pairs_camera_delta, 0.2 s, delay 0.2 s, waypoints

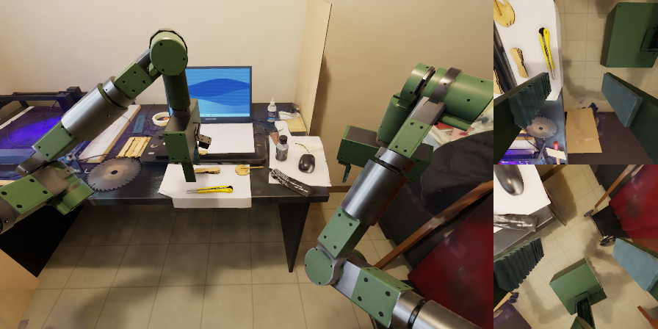R 289 45 572, 14 59 80, 86 32 -39, 86. L -135 9 590, 1 77 64, 1 64 -77, 62. Base. Head 0 40. Camera 558, 0 -77 -64

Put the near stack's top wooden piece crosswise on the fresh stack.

R: position x=+0 y=+0 z=+0 rotation rx=-0.6 ry=-0.3 rz=+0.2 | L: position x=+0 y=+0 z=+0 rotation rx=+0.0 ry=-0.1 rz=-0.3 grip=-1 | base forward=+19 left=+4 turn_left=+0.1
